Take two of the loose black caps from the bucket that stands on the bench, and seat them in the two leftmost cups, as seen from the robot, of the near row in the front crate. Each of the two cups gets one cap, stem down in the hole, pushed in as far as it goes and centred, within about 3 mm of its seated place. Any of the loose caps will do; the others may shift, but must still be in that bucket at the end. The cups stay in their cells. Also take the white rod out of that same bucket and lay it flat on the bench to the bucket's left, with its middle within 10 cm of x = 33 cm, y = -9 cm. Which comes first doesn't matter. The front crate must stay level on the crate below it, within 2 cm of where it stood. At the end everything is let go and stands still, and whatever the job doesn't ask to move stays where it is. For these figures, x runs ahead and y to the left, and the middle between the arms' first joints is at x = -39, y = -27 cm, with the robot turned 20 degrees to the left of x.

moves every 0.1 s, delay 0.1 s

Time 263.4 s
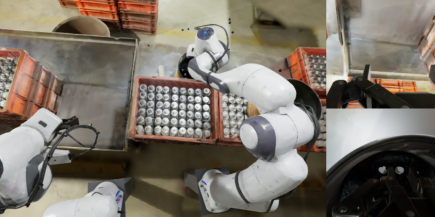C574 R574731382526596508546495411027e586620271 L410672294494588548400498492088e437629145

R500498498
R501498498
R501498498
R501498498
R501498498
R501498498
R501498498
R501498498
R501498498
R501499498
R501499498
R501500497
R501500498
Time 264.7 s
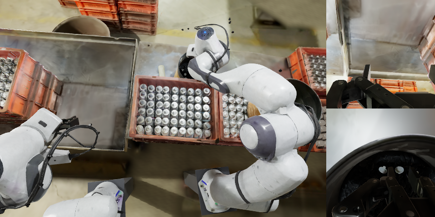C574 R574731382527596508545495411027e585620271 L410672294494588548400498492088e437629145

R500500498
hold
R502508498
R504515498
R505520499
R506523502
R504522505
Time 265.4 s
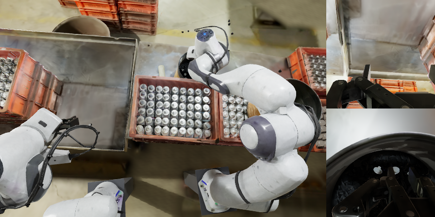C574 R575734379528596507546493411027e586620271 L410672294494588548400498492088e437629145

R503521508
R500517509
R499513510
R498511509
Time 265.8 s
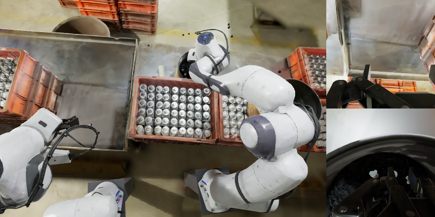C574 R576736379528596507546493412027e586620272 L410672294494588548400498492088e437629145

R498511509
R498511509
R498511509
R498510508
R499507506
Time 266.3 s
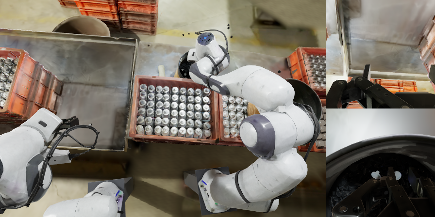C574 R576738380527596508546494411027e586620272 L410672294494588548400498492088e437629145

R499502505
R499499504
R499498503
R499498502
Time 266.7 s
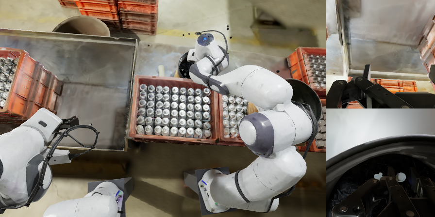C574 R576739381526596508545495411027e586622273 L410672294494588548400498492088e437629145

hold
hold
hold
hold
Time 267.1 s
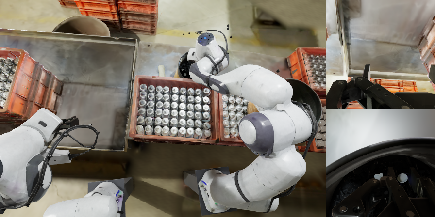C574 R576739381527596508545495411027e586622274 L410672294494588548400498492088e437629145

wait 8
R501499497
R502499496
R501499496
R501499496
R501499496
R501499496
R501499496
R501499496
R501499496
R501499496
R501498497
R501498497
R501498498
R501498499
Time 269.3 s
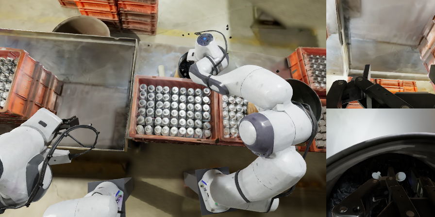C574 R576739380527596508546495411027e586621273 L410672294494588548400498492088e437629145

hold
hold
hold
hold
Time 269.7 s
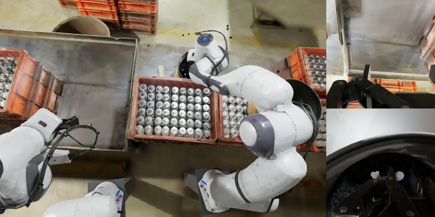C574 R576738380527596508545495411027e586621273 L410672294494588548400498492088e437629145

hold
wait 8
R499501501500500500473
R499502501500500500473
R499502501500500500474
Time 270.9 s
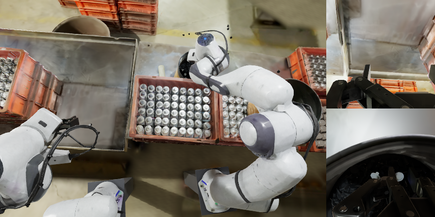C574 R576738380527596508545495411014e586621273 L410672294494588548400498492088e437629145

R499502501500500500486
R499502501500500500486
R499502501500500500486
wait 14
R496488499
R492475498
R486450495500501500490
R481425492499503499490
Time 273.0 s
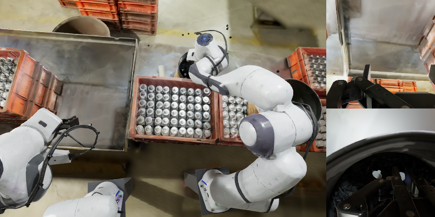C574 R574737381527596509546496411014e585620271 L410672294494588548400498492088e437629145

R479406483500513497490
R477396476501522496490
R477402470502533494490
R478412467501541492490
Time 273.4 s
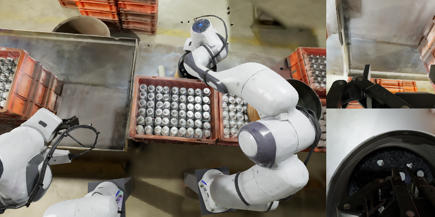C574 R569715380532594507533496406014e582617267 L410672294494588548400498492088e437629145

R479429464500545492490
R479442465499547492490
R478456464498547492490
R476467464496548492490
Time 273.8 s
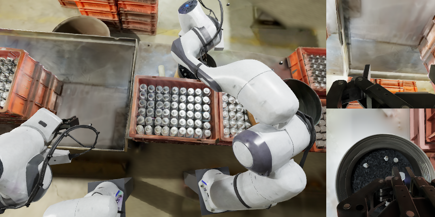C574 R562692368545589490481499402014e575616266 L410672294494588548400498492088e437629145

R473476462494548493490
R471481461493548494490
R470485459492548495490
R470485458491548496490
